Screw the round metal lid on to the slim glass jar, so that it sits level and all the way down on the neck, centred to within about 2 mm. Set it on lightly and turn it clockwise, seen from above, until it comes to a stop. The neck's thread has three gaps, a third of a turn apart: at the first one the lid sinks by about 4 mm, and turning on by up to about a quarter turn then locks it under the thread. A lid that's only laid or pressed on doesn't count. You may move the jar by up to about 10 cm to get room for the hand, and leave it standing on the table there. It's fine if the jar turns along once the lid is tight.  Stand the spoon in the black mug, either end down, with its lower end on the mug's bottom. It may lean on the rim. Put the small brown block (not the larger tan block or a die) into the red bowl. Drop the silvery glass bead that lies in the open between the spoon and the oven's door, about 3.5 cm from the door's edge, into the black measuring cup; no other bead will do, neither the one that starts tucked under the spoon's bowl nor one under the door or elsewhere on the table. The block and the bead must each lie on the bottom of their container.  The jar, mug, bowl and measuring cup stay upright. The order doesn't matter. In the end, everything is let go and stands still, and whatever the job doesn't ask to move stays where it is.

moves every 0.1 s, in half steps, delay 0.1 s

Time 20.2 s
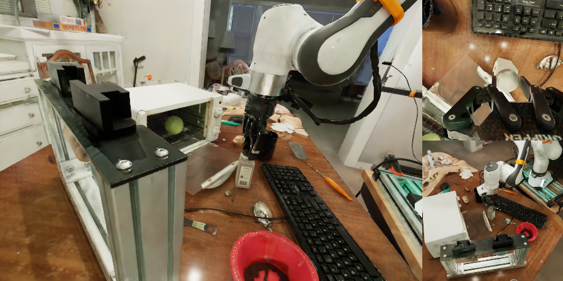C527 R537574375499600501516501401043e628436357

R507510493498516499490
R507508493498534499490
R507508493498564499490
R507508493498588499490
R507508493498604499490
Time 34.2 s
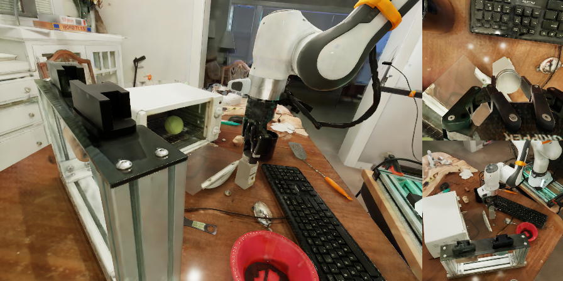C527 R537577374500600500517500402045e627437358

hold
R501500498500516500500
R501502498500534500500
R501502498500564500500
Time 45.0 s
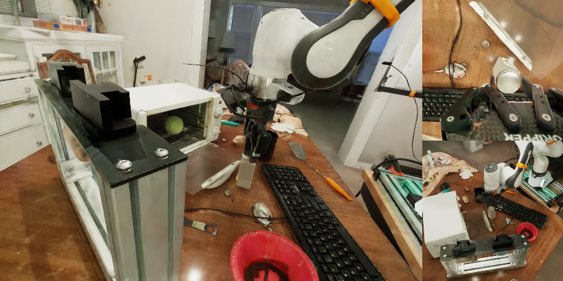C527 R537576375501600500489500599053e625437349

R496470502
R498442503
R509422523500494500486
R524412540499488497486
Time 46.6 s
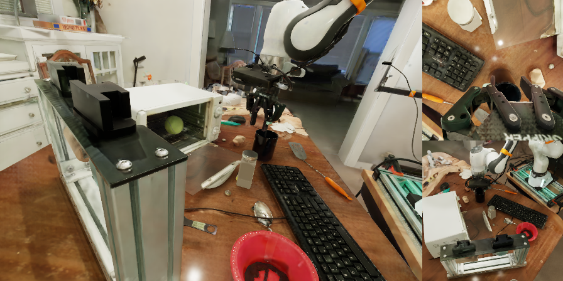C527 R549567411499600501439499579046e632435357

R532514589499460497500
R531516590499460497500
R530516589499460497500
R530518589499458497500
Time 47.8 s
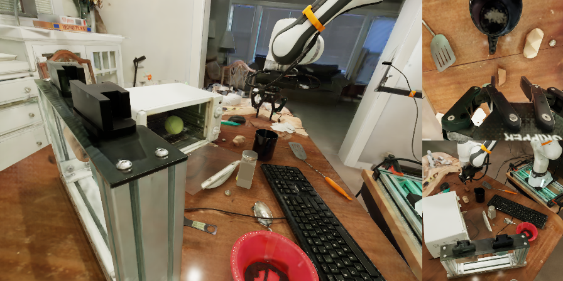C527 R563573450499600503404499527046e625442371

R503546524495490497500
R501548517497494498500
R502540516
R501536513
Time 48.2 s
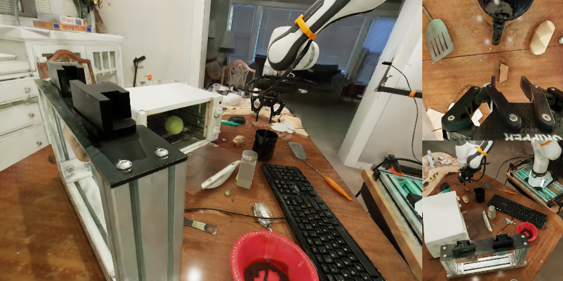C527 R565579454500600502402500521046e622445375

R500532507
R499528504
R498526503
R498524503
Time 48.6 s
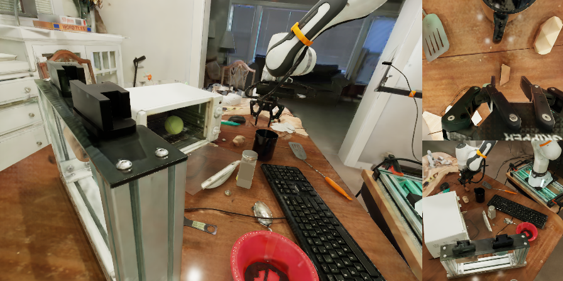C527 R565583455501600502402500520046e620448376

R499524504
R499524504
R501520503
R501514503
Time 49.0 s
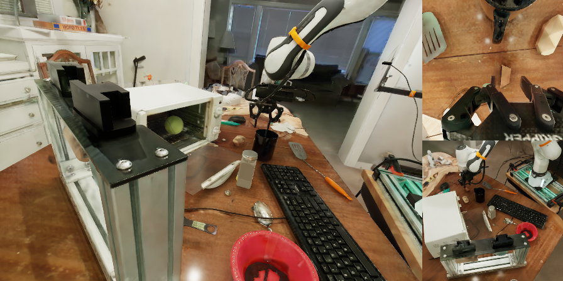C527 R565586455501600502402500520046e618449377

R499508502
R499506502
R499504502
R501504503
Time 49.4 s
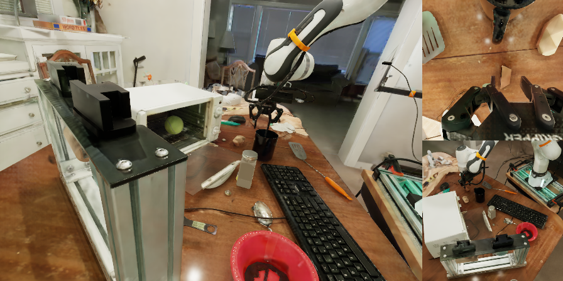C527 R565587455501600502402500520046e618450378

hold
hold
hold
hold
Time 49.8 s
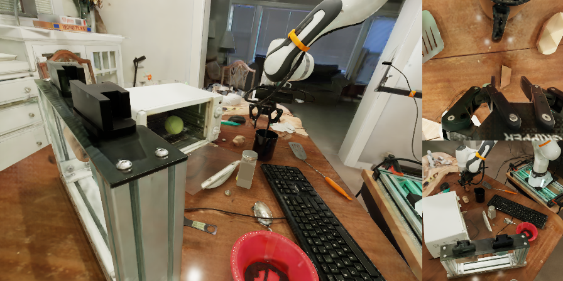C527 R565587455500600501402500521046e618450379

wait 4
R502516504
R501534510498502499500
R502548511
R498556513500504500500
R497556512
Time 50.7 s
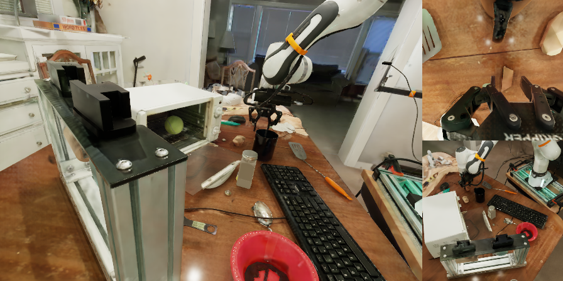C527 R565591456501600500402501521046e617452381

R492550509
R489534505
R489518505
R491506503
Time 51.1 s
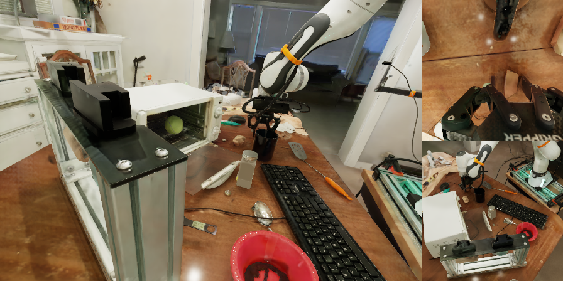C527 R566598456503600500402502521046e614456383

R491500503
R493498503501502506460
R494500501499502504460
R498500499501500503460
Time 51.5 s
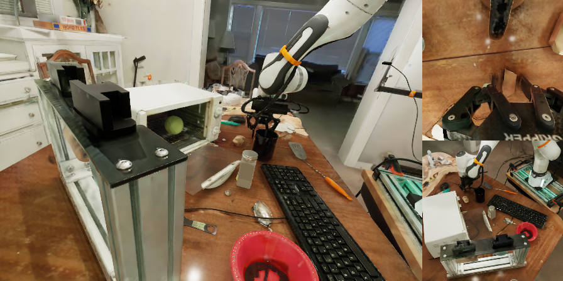C527 R565599457501600500402501522040e614457383

R500500500500500500466
R501500498500500500475
R501500498500500500480
R501500498500500500480
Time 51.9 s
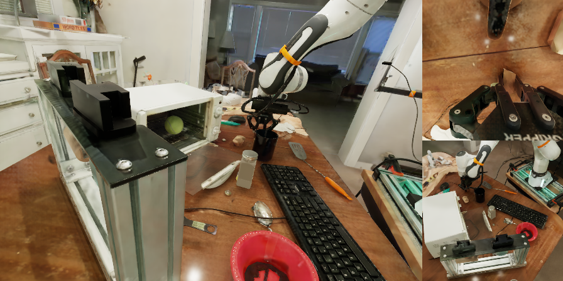C527 R565599457500600501403500522021e614456384

R501500498500500500480
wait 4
R501476498
R501450498
R501434498500486500490
R505422496498472499490
R511420491498460496490
R519422489497454493490
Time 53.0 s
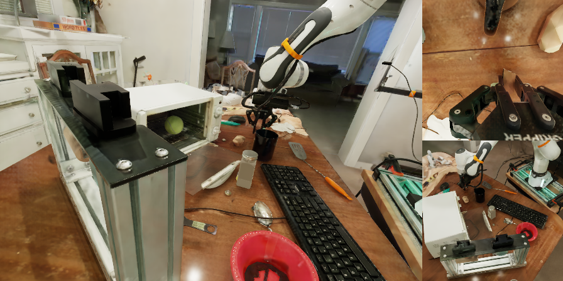C527 R562592458498600502401497515021e616454382

R523442487497466493490
R524462485497480493490
R523478484497490493490
R522488486496494492490
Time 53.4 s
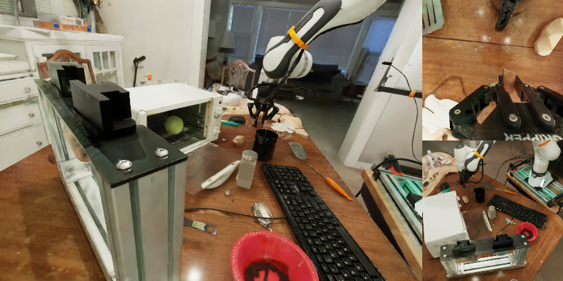C527 R562585459497600502400497500021e620450381

R519490486497496493490
R519488489497496493490
R516488491
R509488494
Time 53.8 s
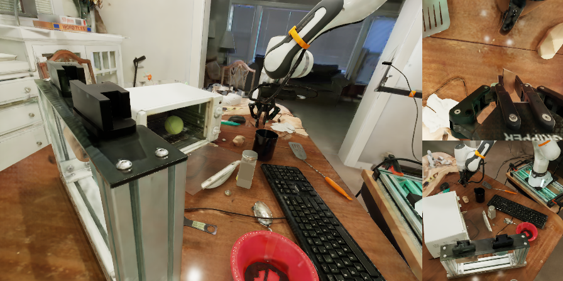C527 R564585457499600501400499497021e620449380

R505492496
hold
hold
R498504499
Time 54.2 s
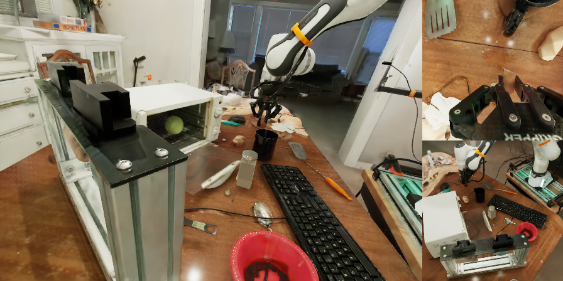C527 R565583457500600501400500496021e621448380

R497504501
R498502503
R498502503
R498502503
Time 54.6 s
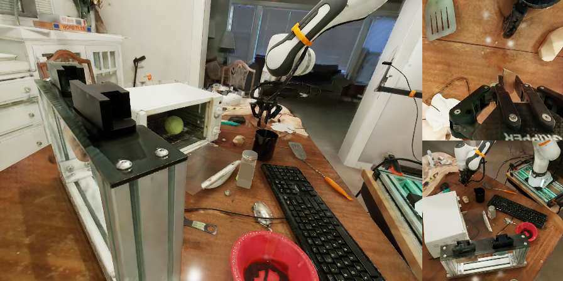C527 R565583456500600500400500497021e621448380

R498502503
R498502503
R498502503
R497474498
R496444492
R492426468
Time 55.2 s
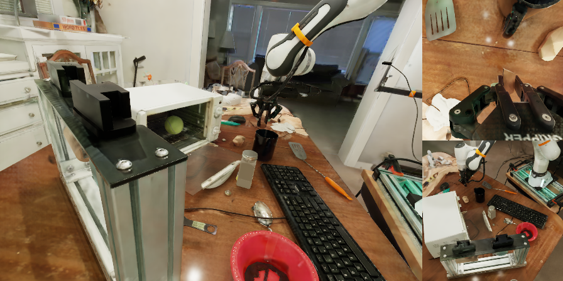C527 R565583457500600501400500497021e622447379

R489418445
R488430417
R490448400497498501490
R494462393
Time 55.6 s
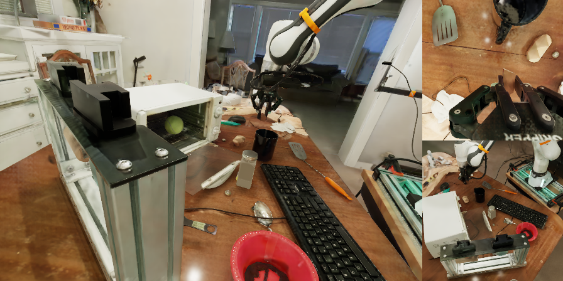C527 R562573451500600501400500497021e626443375

R497470392
R497470395498498499490
R496470397
R494468397500496500490
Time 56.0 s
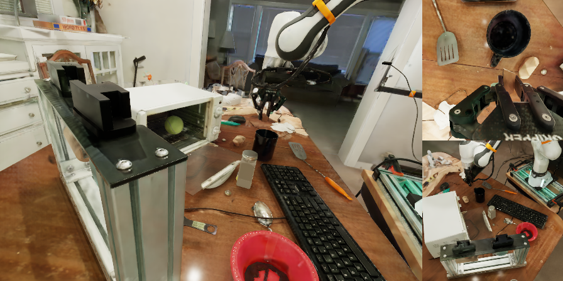C527 R560569437500600501400501496021e630438368

R494468397
R494468397
R494468397
R494470397
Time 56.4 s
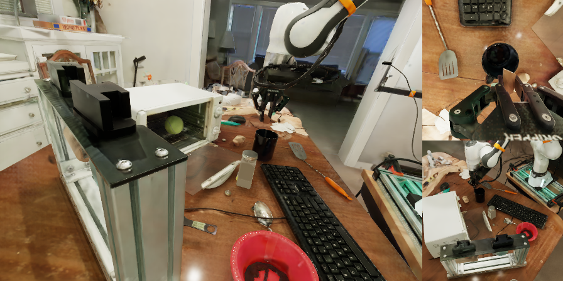C527 R557565423501600501400501495021e635434362

R495470399499498502490
R496474397
R496476397
R496478397497498501490
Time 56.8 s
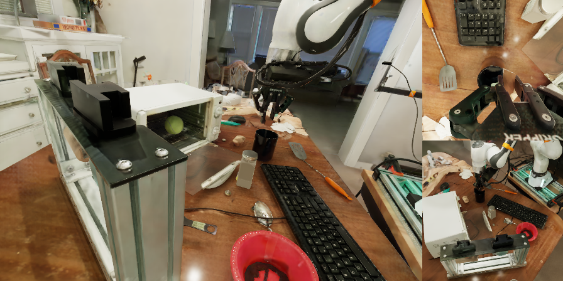C527 R554562409500600501400500494021e640432358

R495480399
R494484400498496499490
R494486400
R494490400
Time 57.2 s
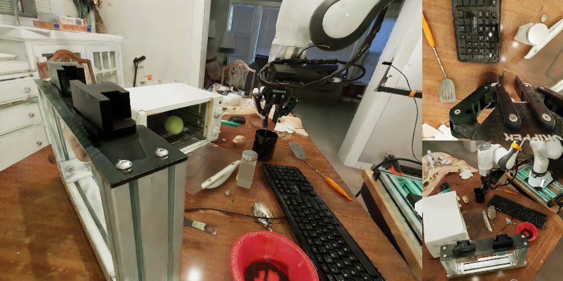C527 R552560395500600501400500492021e643430354

R494492400
R494496400
R493498402498498499490
R493500402
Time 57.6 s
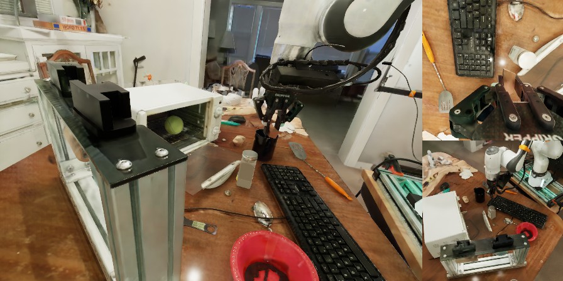C527 R549559380500600501400500492021e645429351

R492504404
R490506402499498502490
R489510404
R488512406499498502490
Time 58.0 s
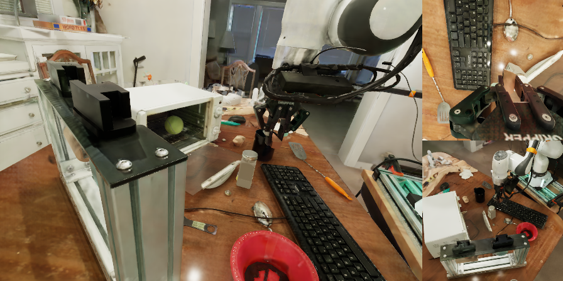C527 R548560366501600501400501490021e645429349

R485516406
R481522409501498503490
R478528406
R475534407499498504490
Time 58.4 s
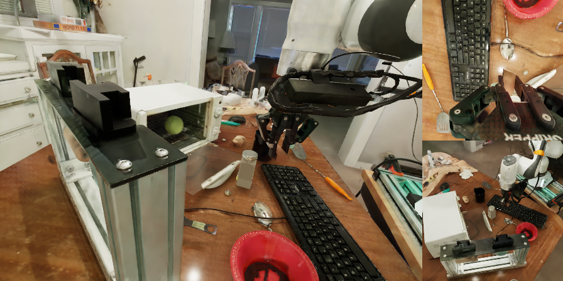C527 R547561352502600501401502489021e644429347

R473538407
R471538409498498503490
R469538410
R467538409499498502490
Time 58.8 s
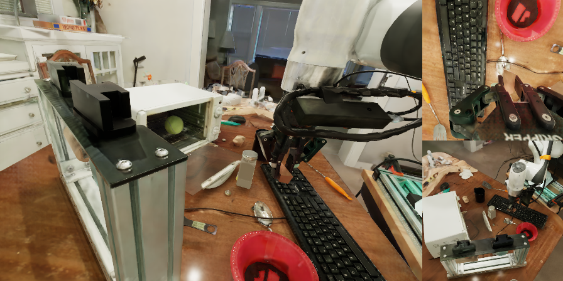C527 R545566338501600501401501488021e640430344

R464538406
R462538405499498502490
R462538405
R462538405498498503490
